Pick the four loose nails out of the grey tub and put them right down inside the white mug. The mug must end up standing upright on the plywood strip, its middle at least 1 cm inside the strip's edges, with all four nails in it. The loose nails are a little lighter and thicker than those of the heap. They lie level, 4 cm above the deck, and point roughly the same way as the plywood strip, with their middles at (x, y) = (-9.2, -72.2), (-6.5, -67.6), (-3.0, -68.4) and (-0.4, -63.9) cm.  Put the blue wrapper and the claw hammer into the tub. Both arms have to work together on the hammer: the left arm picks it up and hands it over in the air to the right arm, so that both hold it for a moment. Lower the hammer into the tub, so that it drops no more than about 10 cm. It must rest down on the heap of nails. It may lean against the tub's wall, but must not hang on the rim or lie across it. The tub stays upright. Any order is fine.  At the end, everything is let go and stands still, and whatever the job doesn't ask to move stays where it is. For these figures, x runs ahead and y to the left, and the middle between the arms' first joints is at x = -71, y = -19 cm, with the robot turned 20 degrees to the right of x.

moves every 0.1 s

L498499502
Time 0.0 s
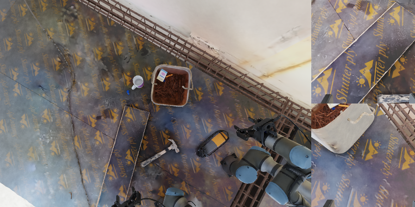C585 R615715242475587542587502549087 L457717151477588542588500548087

L494496506500501500500
L487491513500503500500
L480486521500505500500
L473483530501507501500
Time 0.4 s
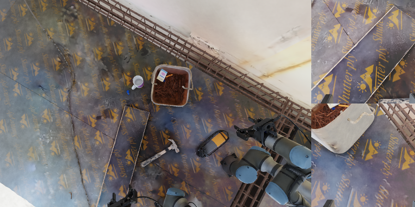C585 R615715242475587542587502549087 L452714156479588543590500544087

L468482540501508501500
L463483549501509500500
L460487559501510500500
L458492569501510500500
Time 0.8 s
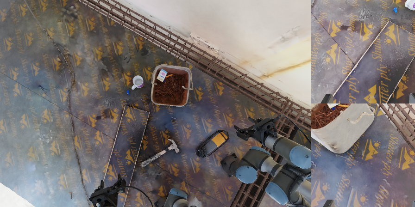C585 R615715242475587542587502549087 L441709172483587546594500535087

L458499580501511501500
L460507589501512500500
L464517598501513500500
L471526606501513500500
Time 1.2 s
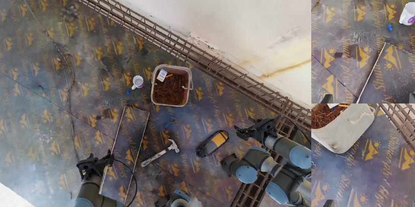C585 R615715242475587542587502549087 L425712209491587549598500519087

L479537613501513500500
L489547615501513500500
L500557616501513500500
L511564614501513500500
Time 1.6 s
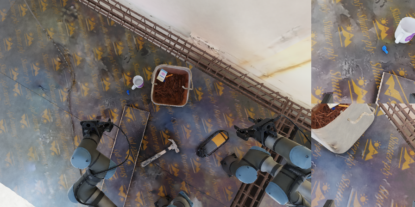C585 R615715242475587542587502549087 L422729251499586551600500502087

L522571610501513500500
L531575602501512500500
L538578594501512500500
L542577583501511500500
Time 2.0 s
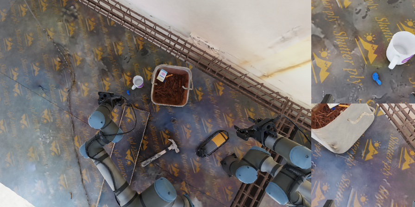C585 R615715242475587542587502549087 L433757288507585552599500486087

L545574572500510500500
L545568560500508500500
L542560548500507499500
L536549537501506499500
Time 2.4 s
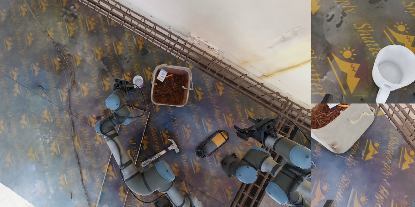C585 R615715242475587542587502549087 L449781309513585551597500476087

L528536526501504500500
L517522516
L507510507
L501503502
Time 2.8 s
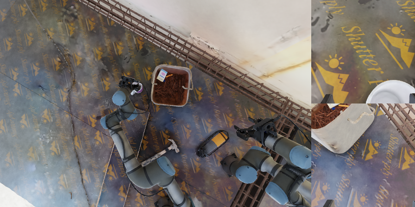C585 R615715242475587542587502549087 L455789314514585551596500474087

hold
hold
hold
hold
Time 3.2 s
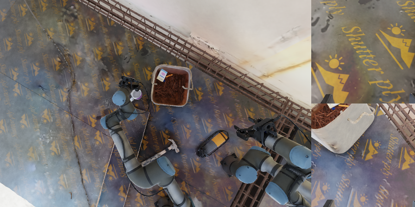C585 R615715242475587542587502549087 L455789314514585551596500474087

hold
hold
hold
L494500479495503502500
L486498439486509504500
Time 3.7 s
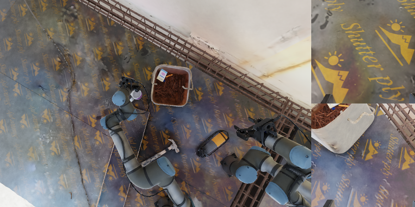C585 R615715242475587542587502549087 L454790310514587547596500471087

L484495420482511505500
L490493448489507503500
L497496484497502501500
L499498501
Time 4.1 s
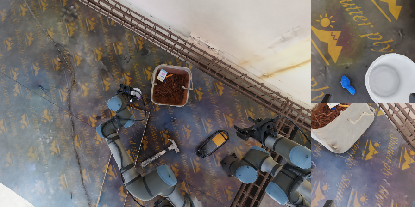C585 R615715242475587542587502549087 L451788293514593535593500464087

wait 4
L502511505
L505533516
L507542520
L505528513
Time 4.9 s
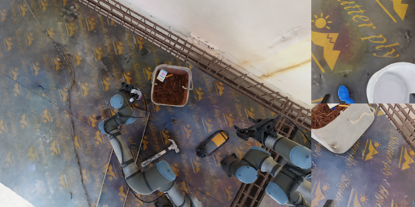C585 R615715242475587542587502549087 L452797298514593535593499464087

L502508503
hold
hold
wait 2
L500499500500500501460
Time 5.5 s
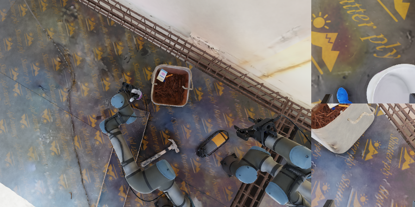C585 R615715242475587542587502549087 L452800298514593535593500464087

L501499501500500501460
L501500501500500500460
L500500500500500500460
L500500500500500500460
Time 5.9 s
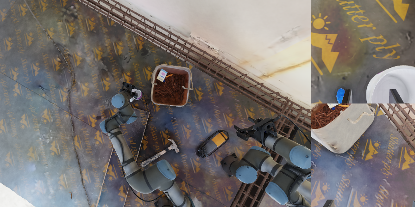C585 R615715242475587542587502549087 L453799299514593535593500464042

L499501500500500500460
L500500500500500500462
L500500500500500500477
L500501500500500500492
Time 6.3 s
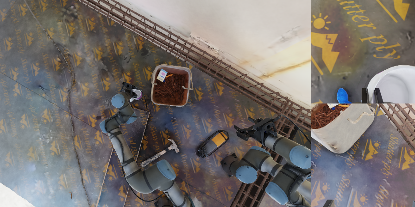C585 R615715242475587542587502549087 L453799299514593535593500464009

L500501500500500500492
L500501500500500500492
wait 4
L500495500
L500489500
L500483500
L499479500
L499478501
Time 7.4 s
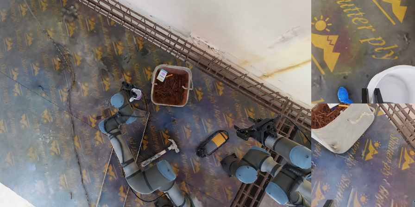C585 R615715242475587542587502549087 L453795298514593534593500464009

L499478501
L499482501
L500483500
L500482501
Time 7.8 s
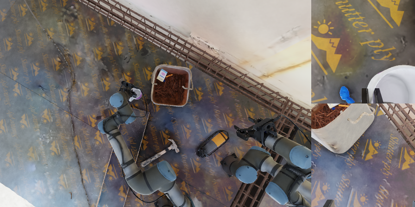C585 R615715242475587542587502549087 L453790298514593534593500464009

L500478501
L499478501
L500479500
L500478501
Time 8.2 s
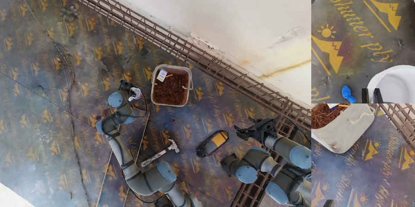C585 R615715242475587542587502549087 L453784298514593534593500464009

L500483501
L499489501
L500495500
L500495500
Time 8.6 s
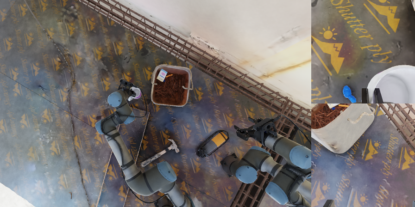C585 R615715242475587542587502549087 L452782298514593535593500464009

L500495500
L500497501
L500498501
hold
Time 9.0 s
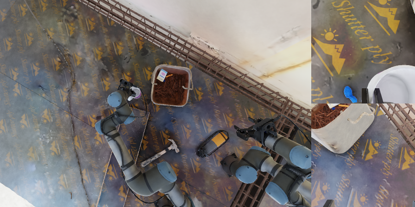C585 R615715242475587542587502549087 L452781299513593535593500464009

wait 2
L499500497
L498499488499502500492
L496498476499505500492
L496495463500508500492
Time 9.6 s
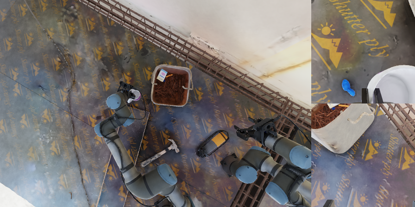C585 R615715242475587542587502549087 L452781295514593533592500461009

L497496452500510500492
L500496443500512501492
L504498436500512501492
L509500433500512500492
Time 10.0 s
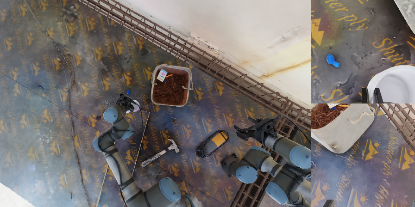C585 R615715242475587542587502549087 L452780272519593530585500447009

L512502432501512500492
L515504437501511500492
L515505444501509500492
L514504457501507499492
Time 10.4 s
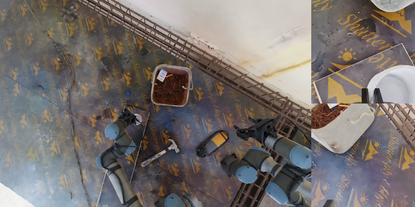C585 R615715242475587542587502549087 L457782249524593528577500436009

L509503472501505500492
L504501488
L500500497
hold
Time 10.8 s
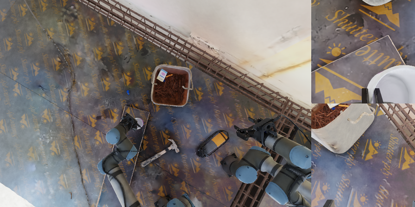C585 R615715242475587542587502549087 L459783244524593528575500434009

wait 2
L500506500
L500512500
L500517500
L500512500500500499521
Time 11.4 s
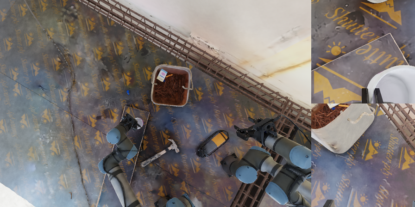C585 R615715242475587542587502549087 L459786244524593528575501434009

L501506500500500499521
L501502500500500499521
L501502499499500500513
L501502499
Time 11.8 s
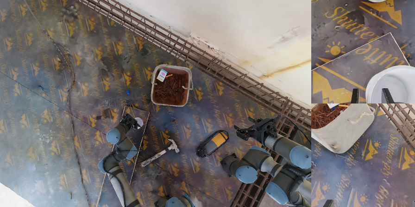C585 R615715242475587542587502549087 L459787244525593528575500434029

hold
hold
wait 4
L499494499
L498488498
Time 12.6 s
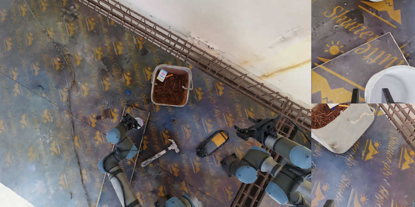C585 R615715242475587542587502549087 L459786244525593528575500434029

L497483497
L496482497
L497483497
L497487498
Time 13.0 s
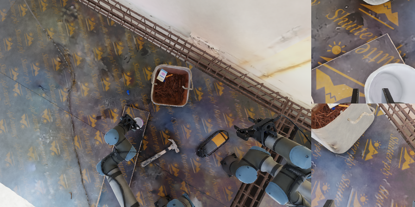C585 R615715242475587542587502549087 L458781243525593528575500434029

L498487499501500500530
L498485499501500500530
L499482499500500500530
L499482499500500500519
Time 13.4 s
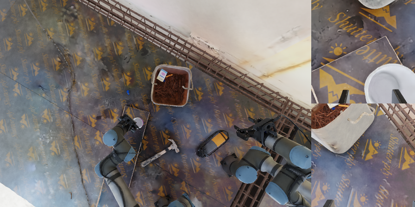C585 R615715242475587542587502549087 L458776243525593528575499434056

L499482499500500500506
L499482499
L499486499
L499492500
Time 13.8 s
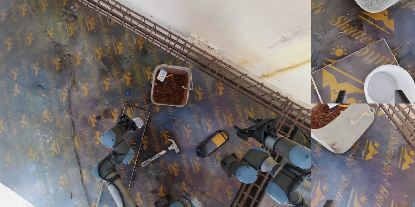C585 R615715242475587542587502549087 L458771242525593528575499434060

L500497500
L499498500
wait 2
L498500504500499501500
L491505517499495501500
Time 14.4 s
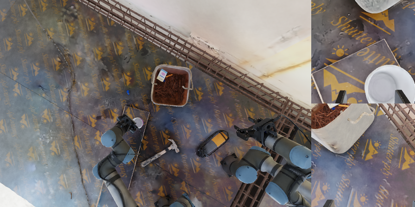C585 R615715242475587542587502549087 L457770243525593528575499434060

L483512536498490501500
L476522553498486501500
L474529564498483501500
L474537570498480501500
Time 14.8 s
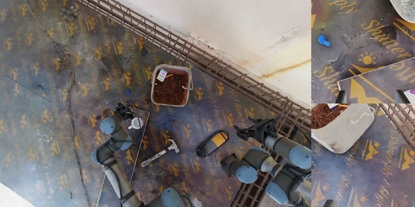C585 R615715242475587542587502549087 L449778263518594530586499450060

L477543573498479501500
L482547570499479501500
L487547563500481501500
L492543552500483500500
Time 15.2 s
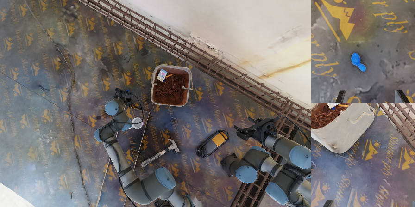C585 R615715242475587542587502549087 L442794288509594532596500474060

L496535540500487500500
L498524524500491500500
L500512510500496500500
L500504502
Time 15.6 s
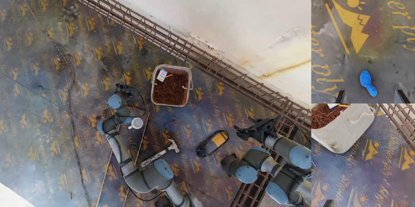C585 R615715242475587542587502549087 L442802296506594533599500484060

hold
hold
hold
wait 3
L499514506
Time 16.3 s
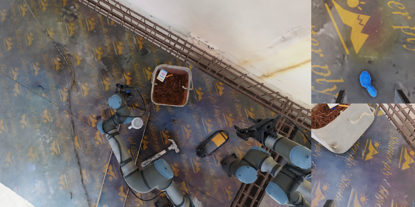C585 R615715242475587542587502549087 L442803296506594533599500484060

L499541516
L499552519
L500535511
L500510502
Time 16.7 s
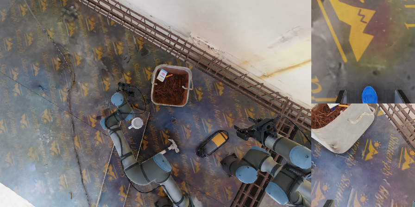C585 R615715242475587542587502549087 L442816301506594533599500484060

hold
hold
L499498500
L499498500
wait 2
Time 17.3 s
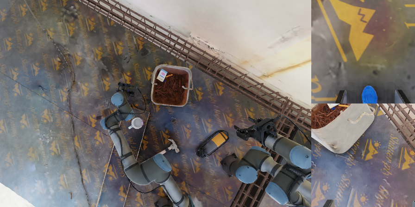C585 R615715242475587542587502549087 L442816301506594533599500484060

L500499500500500500460
L500500500500500500460
L500500500500500500460
L500500500500500500460
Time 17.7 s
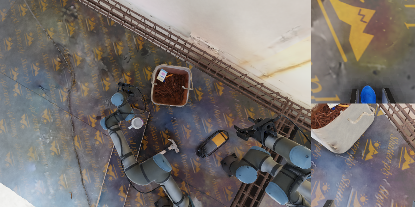C585 R615715242475587542587502549087 L442816301506594533599500484031

L500500500500500500468
L500500500500500500470
L500500500500500500470
L500500500500500500470
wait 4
L500494500
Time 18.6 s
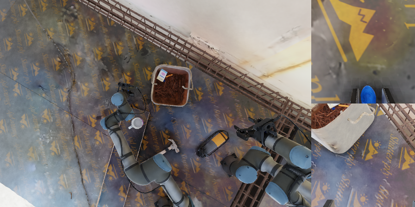C585 R615715242475587542587502549087 L442816301506594533599500484030

L500488500
L500486500
L500492501
L500497500
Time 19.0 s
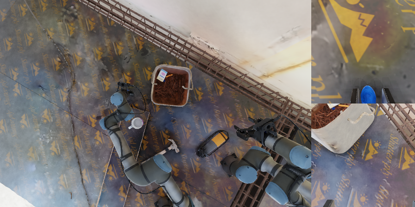C585 R615715242475587542587502549087 L442813301506594533599500484030

hold
hold
hold
hold
L506492501
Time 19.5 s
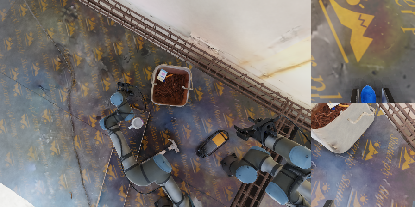C585 R615715242475587542587502549087 L442812301506594533599500484030

L525469503498499499490
L551436502496499499490
L574407498494498499490
L587391489493498499490
